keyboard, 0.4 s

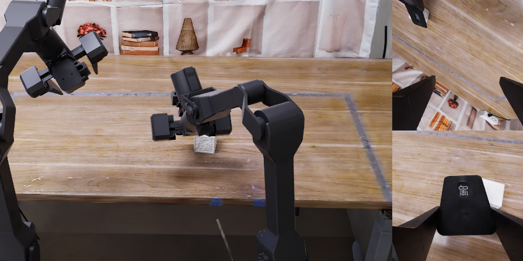R -24 754 1087, -15 70 69, 98 3 19, 60. L -267 590 1050, 20 84 50, -86 40 -33, 86. Camera 855, 0 57 82, 100 0 0

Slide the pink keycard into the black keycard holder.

R> d14 f9 w14 i4 e4 j1 x21
